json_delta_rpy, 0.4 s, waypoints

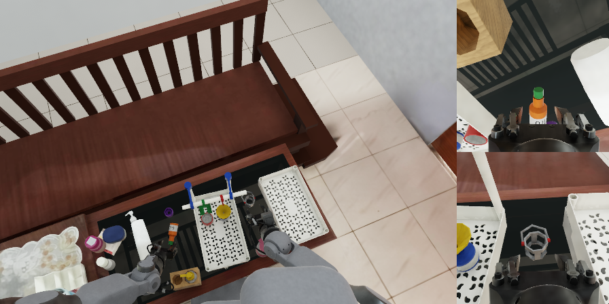R 480 -59 54, 68 20 -71, 28 -96 -1, 58. L 343 310 55, 56 -10 -82, 17 99 0, 53. Camera 65 52 1461, 44 -1 -90, -3 -100 -1

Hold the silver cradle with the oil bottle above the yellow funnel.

{"right": {"position": {"x": -0.3, "y": -0.1, "z": 0.5}, "rotation": {"roll": 0.1, "pitch": 0.1, "yaw": 0.0}}, "left": {"position": {"x": 40.5, "y": -8.2, "z": 20.2}, "rotation": {"roll": 1.5, "pitch": 9.9, "yaw": -0.3}, "grip": 0.62}}
